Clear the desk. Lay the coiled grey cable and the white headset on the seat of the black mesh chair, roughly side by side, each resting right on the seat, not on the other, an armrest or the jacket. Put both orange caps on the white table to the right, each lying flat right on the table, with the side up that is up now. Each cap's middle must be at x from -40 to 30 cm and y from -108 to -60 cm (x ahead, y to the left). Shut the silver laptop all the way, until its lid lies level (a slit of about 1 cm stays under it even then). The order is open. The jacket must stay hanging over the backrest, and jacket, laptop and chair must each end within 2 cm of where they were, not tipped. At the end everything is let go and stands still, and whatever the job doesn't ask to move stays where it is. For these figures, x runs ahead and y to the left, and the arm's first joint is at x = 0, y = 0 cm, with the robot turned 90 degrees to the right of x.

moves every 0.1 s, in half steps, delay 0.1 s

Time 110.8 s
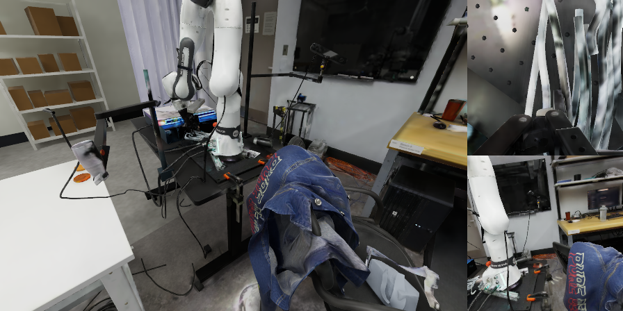C530 R446614519533594507464519409039e483455485

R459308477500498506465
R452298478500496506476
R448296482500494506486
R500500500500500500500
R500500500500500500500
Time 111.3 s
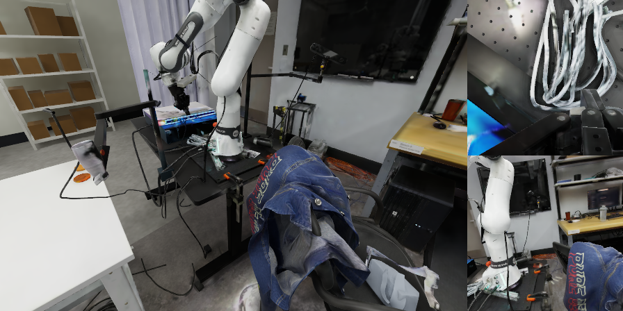C530 R437582515530595506466516408000e512455477

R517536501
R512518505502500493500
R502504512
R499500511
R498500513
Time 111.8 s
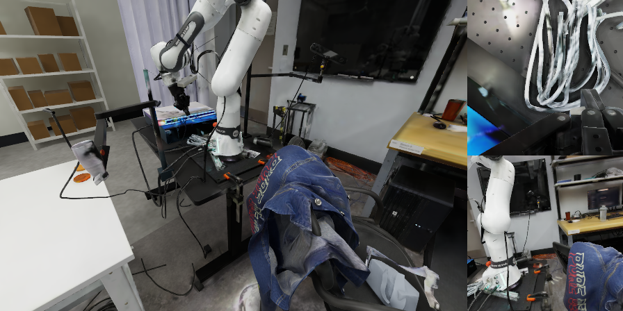C530 R438585513530595504466515407000e512455477

R498500513
R503520516506504498540
R510540521506506498540
R521570524507508496540
R532594528509510495539
R539610527509512495526
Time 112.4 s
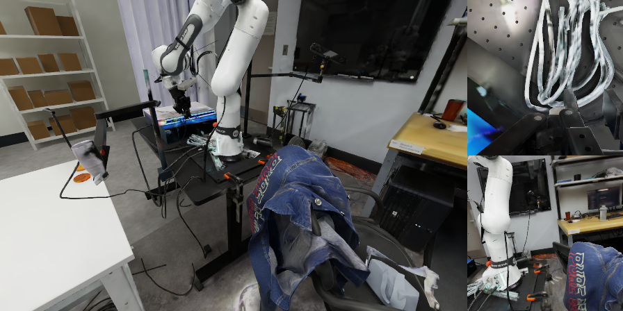C530 R438590515530595505465516408033e507454478

R543614526509510495512
R541604523508508494500
R537590519506508495500
R530570517505506496500
R524554513506504498500
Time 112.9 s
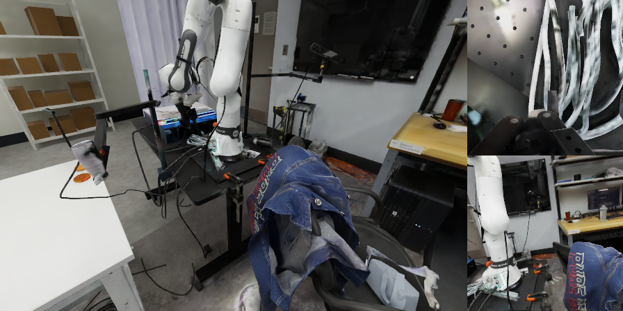C530 R444609518532595506461519410052e490453483

R518532511
R512516508
R508504506
R506498508
R505498506
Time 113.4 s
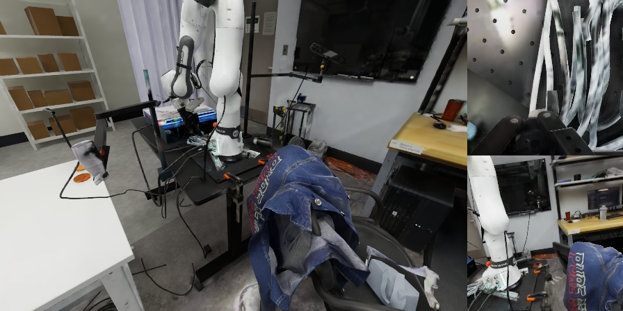C530 R446614518533594506461520410052e481454485

R505498506
R504498505
R504498502
R504498499
R503498497
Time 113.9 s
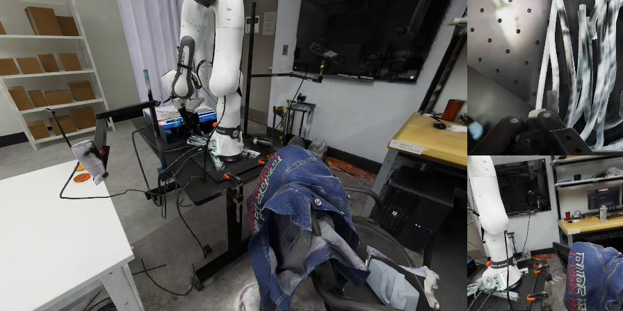C530 R446614520533594508460521411052e482454485

R502498496
R502498496
R500496497
R500496497
R499496498
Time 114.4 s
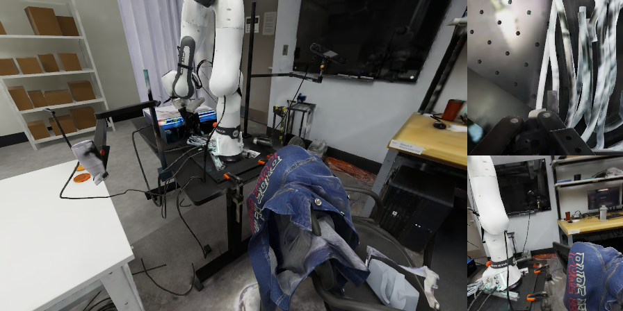C530 R447614520533594507460521411052e482454485

R499496498
R499496498
R499500493497500503500
R499502490
R501508486495500504500
R503512485495500504500
R504518489
R508524494
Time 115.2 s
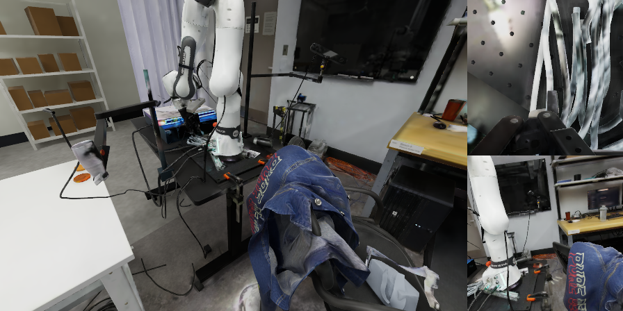C530 R447615518531595507460520411052e482454485

R509526498
R510530502
R511534507
R511538509
R512538511
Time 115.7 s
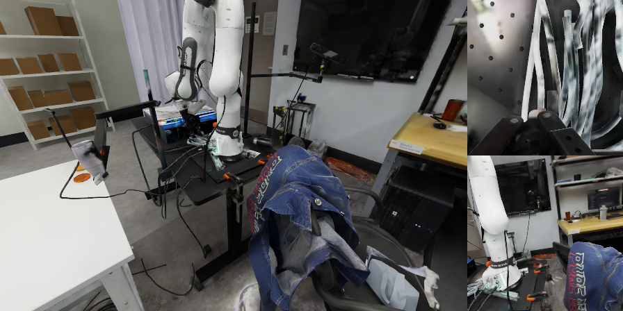C530 R447617516529596506459518411052e481454485

R512538511
R512536511
R510534512
R510532512
R509532513
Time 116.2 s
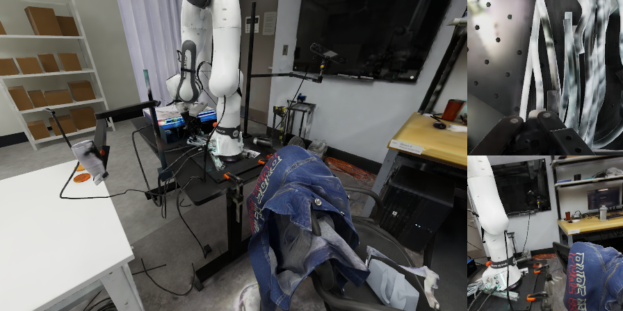C530 R448620516529596505459517410052e477455487

R508528512
R506524513
R505522512
R503520513
R503520513
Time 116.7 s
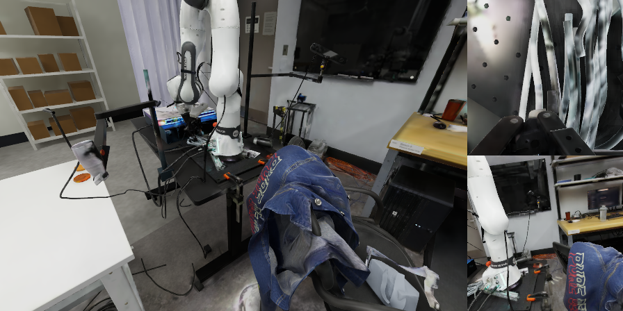C530 R449622516529596505459517410052e475456487

R503520513
R503518513
R505518512
R505518512
R505518509
R506516508
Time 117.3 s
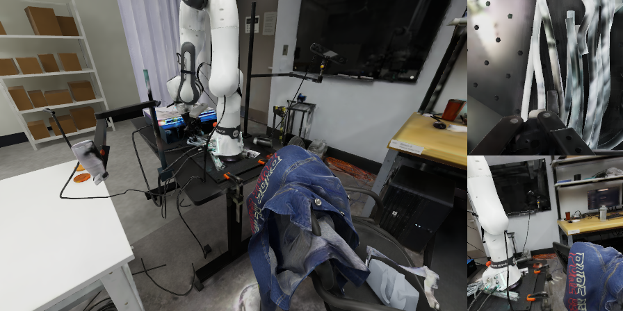C530 R449622517529596505459518411052e474456488

R505514503
R504508502
hold
R499496498
R497494497
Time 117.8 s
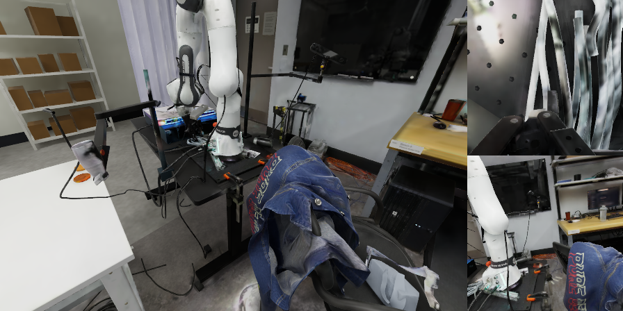C530 R450625518532595505459519411052e469458489

R498494494
R498494494
R498494494
R499494496
R499494496
R499494496
R499494496498500501460
R499494496498500501460
R499494496498500501460
R502496496498500501460
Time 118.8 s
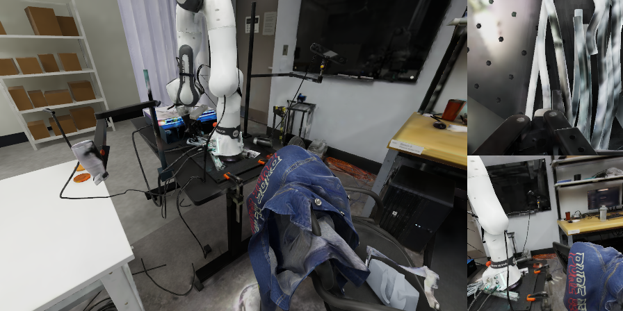C530 R449624518531595506460519410044e469458489

R503496497500500500460
R503496497500500500460
R503498497500500500460
hold
hold
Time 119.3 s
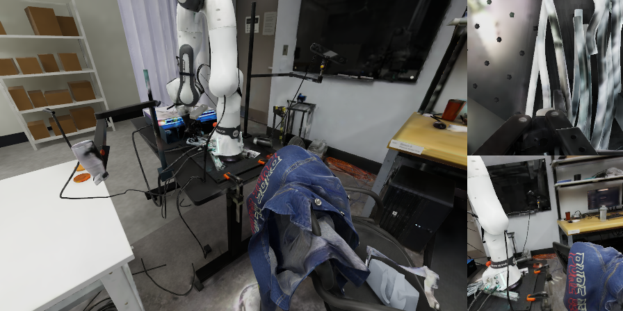C530 R449624518531595506460518410042e470457489

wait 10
R494498502
R488496505
R484492506
R481490508
R481488506
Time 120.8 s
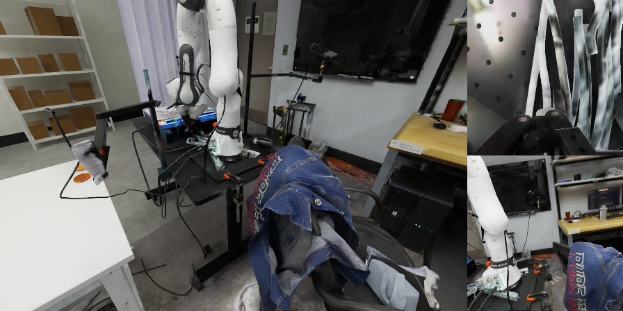C530 R449623518531595506460519410042e471457488

R481486503
R483480499
R485476497
R485470495
R486464493
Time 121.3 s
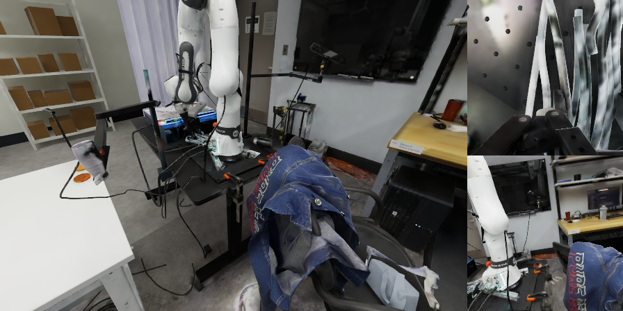C530 R447620519531595507460520411042e474456487

R487462490
R487462490
R488468489
R491474487
R493484485
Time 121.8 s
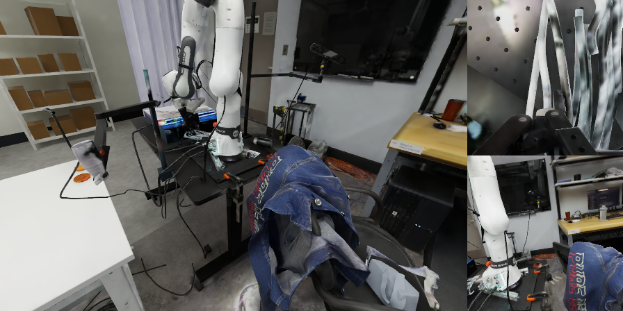C530 R446614520532595508460521411043e482454485

R495492485
R495498485
R495500488
R495500488
R495500488
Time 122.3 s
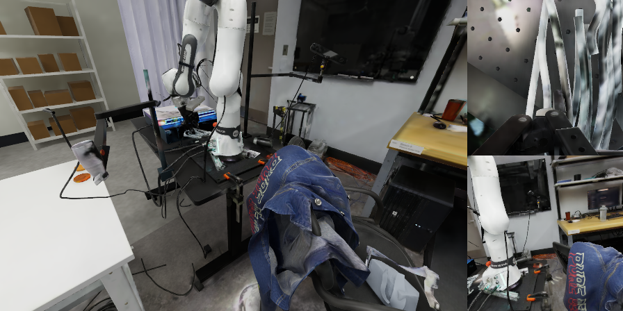C530 R446613519531595507460520411043e485454484

R495500491
R498500494
hold
hold
hold
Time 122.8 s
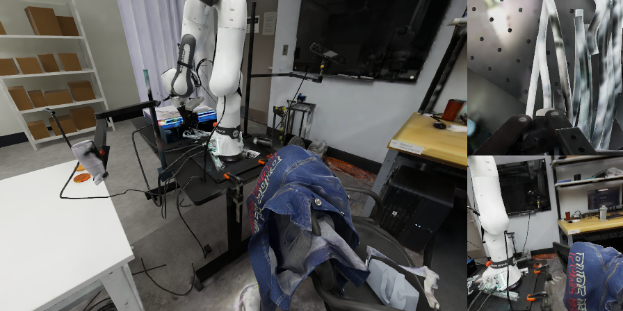C530 R445613518531595506460519410043e485454484

hold
hold
hold
hold
hold
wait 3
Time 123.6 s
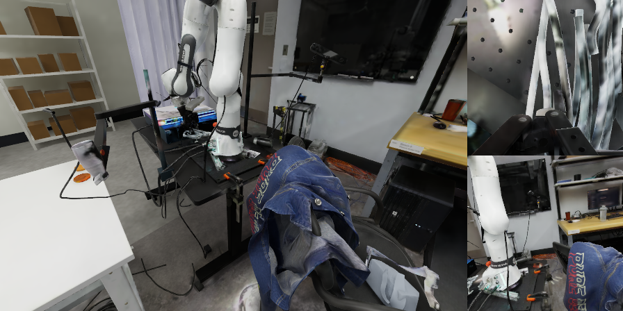C530 R445613518531595506460518410043e486454484

R498492501
R497484500
R497470500
R496460498
R492448497
R489440496
R485422495
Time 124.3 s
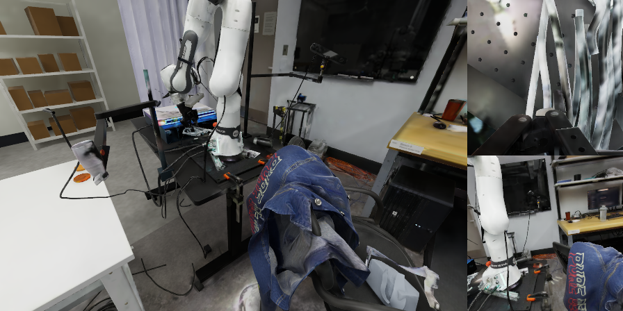C530 R445607518532595505460519410043e492453482

R479406494
R468380493500498503490
R458360491
R446338489498494504490
R437326485498492504490
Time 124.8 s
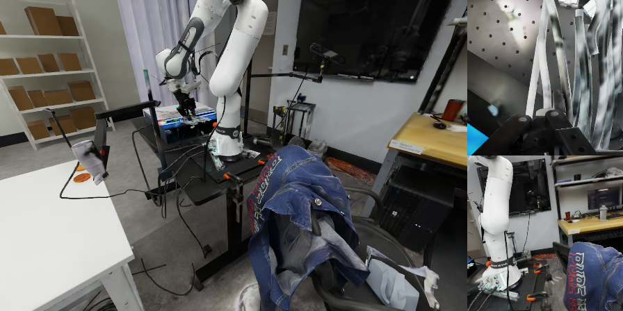C530 R443588516532595505460518410043e510454476

R429318484498492504490
R423316487500492503490
R419318488500492503490
R414320489498490501490
R409324480499490498490
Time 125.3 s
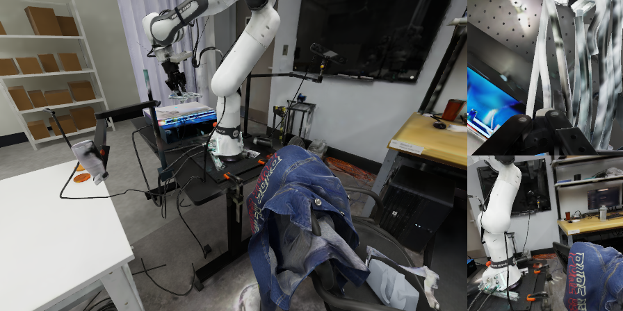C530 R433554513529596505464515408043e524458474

R409326473499488498490
R408334450499486496490
R406342436499484496490
R407360409499484493490
R408374392499482493490
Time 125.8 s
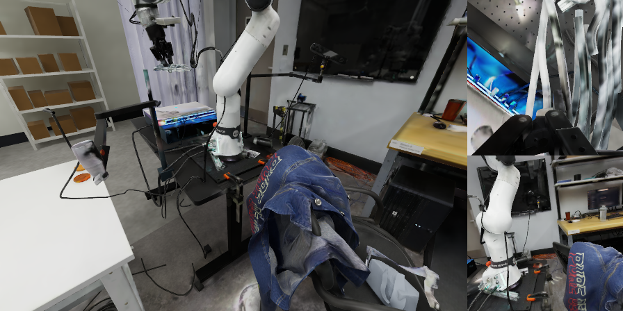C530 R424521503525597505472513405042e522458474

R412396370501480492490
R418412354502480493490
R429434340503482492490
R438448329503482495490
R457464324503482495490
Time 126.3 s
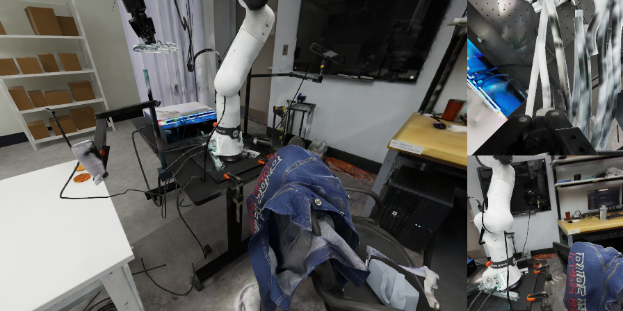C530 R417501476525597509488512401042e516456474

R472474322503482495490
R497484324503480495490
R514490325503480495490
R535498331502478496490
R550502334502478496490e477496485
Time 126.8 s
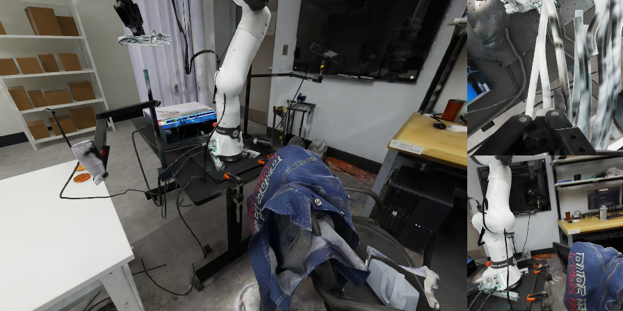C530 R422496443523596514506513401042e513455472

R565508342500478497490e486498486
R577512347500480497490
R591514357499480498490
R600514365500480500490
R607516372498480501490
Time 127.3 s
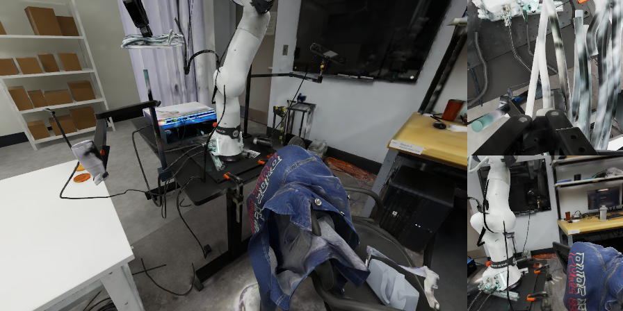C530 R441498414522596520524514404042e516456470

R609518378498482501490
R601520387497484500490
R592520395497486500490
R574518405494488500490
R562514413494490500490
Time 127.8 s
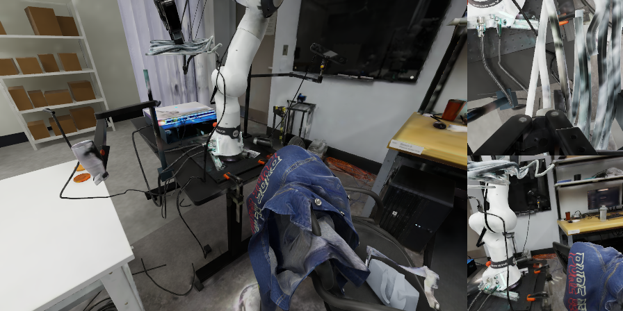C530 R466502394518595525539516409042e520457470

R547510423493494498490
R538506431493496498490
R516498445493500498490
R496494456495502497490
R484490463493504495490
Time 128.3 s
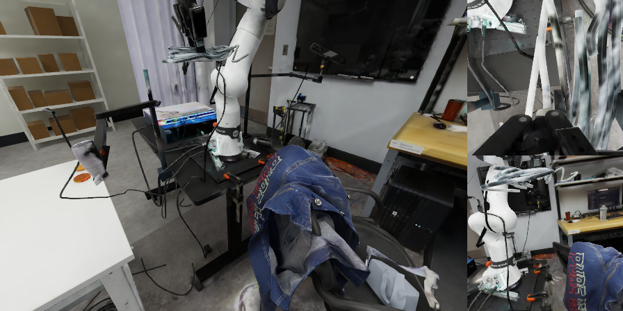C530 R478506386514595526545517413042e521457470

R480490467493506495490
R480490467493506495490
R480490467493506495490
R484492472495504494490
R487498479498502491490
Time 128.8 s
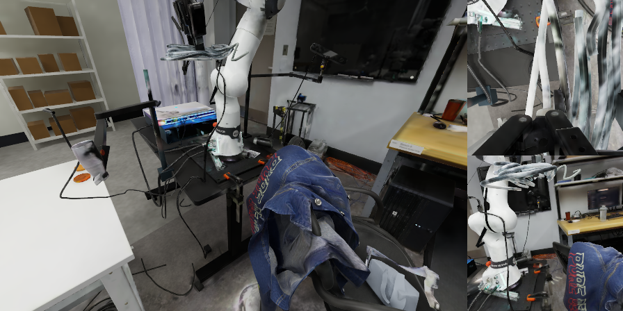C530 R477504384513596524544516412042e520457470

R491504487501502492490
R494508492502500493490
R497508497
hold
R501498504
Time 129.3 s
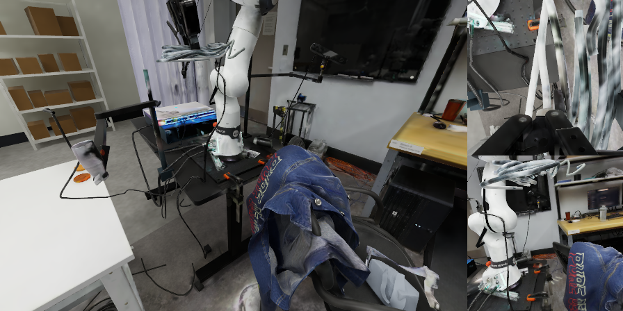C530 R476505381519595523544513411042e515455469

R502496506
R501496507
R499498508
R498500510
R498500510
R498500510
R498500510
R498502510
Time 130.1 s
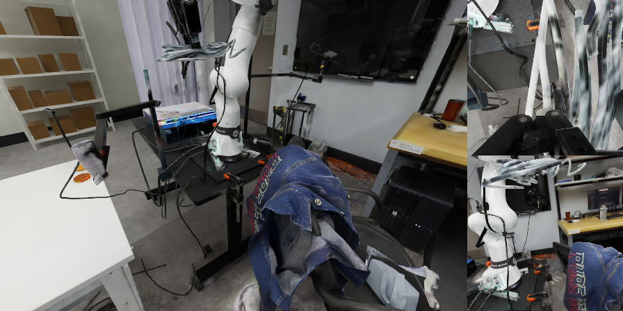C530 R476504380518596523544513411042e515455469

R497504508
R498504507
R497504505
R497504503
hold
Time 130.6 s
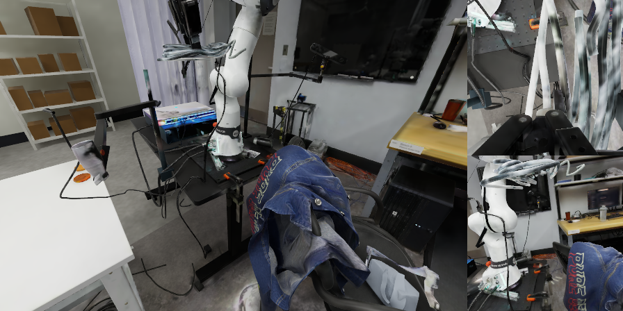C530 R476504381517596523544514411042e516456469

hold
hold
hold
hold
R503498497e501500502
R508498494e497500503
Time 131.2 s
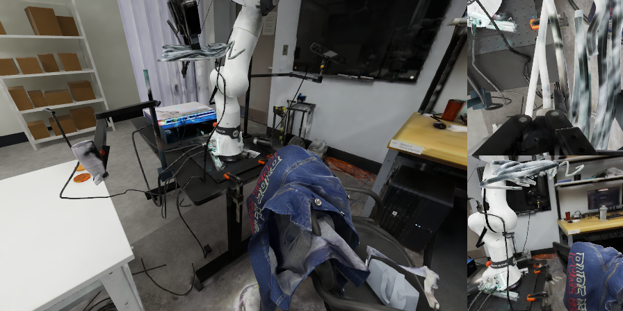C530 R476505382517596524544514411042e516456469

R514498486497498500490e492498506
R525498476494498500490e485496510
R538498465492496497490e476494512
R551500452490498495490e466490516
R563502444488500492490e454488513
R575508434490500488490e441486508
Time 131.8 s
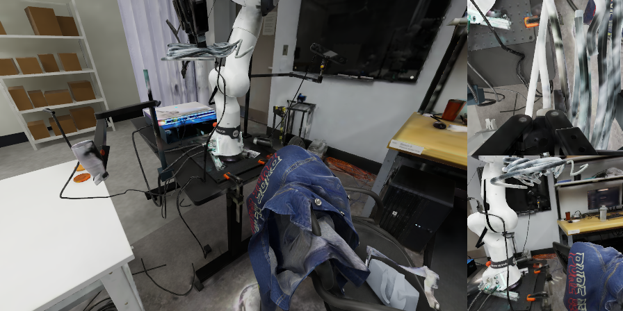C530 R480504379515597521547512412042e515455471

R587514426490500485490e429484500
R599520418492502481490e422484488
R612526412495502478490e418486475
R625532412499502477490e418488462
R639538413502502477490e423492450
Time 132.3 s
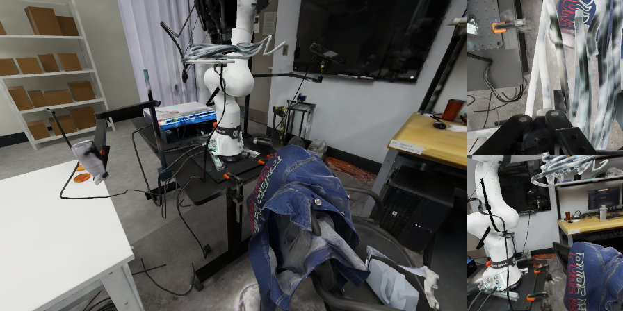C530 R495504370518597514549503413042e509454474

R654544416505504478490e430494439
R669548421506504479490e439498428
R683554428510504481490e452502420
R694560437513506484490e466506411
R706568448514506486490e482510405
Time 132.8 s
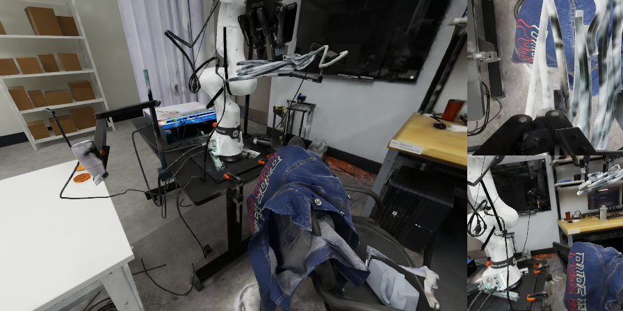C530 R522512359526596514551498414042e500453469

R713574460517506489490e497514400
R720582475519508492490e512518400
R723586491519508494490e528522403
R726592507519508497490e543524408
R728596524518508500490e556528415
